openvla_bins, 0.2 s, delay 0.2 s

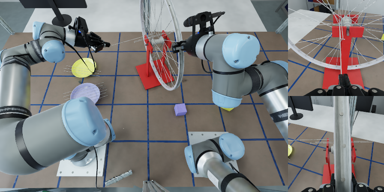R 143 -213 617, -26 -35 90, 94 -31 15, 24. L -192 -270 794, 78 -2 62, 36 83 -42, 4. Camera 942, 0 -46 -89

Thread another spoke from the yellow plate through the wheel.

128 128 128 128 128 128 1 137 125 129 128 128 128 0
